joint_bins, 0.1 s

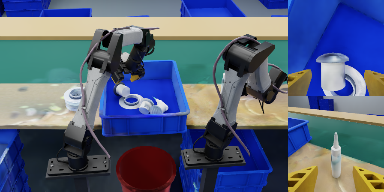R joints -55 98 34 25 -71 -38, 312 -400 118, 92 33 -20, 34 -94 1, 49. L joints -32 132 114 -74 -23 -60, 411 55 80, 19 36 -91, 50 -84 -23, 75. Camera -766 83 857, 80 -8 -59, -9 -100 0

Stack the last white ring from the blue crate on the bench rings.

128 128 128 128 128 128 134 129 129 123 134 128 129 202
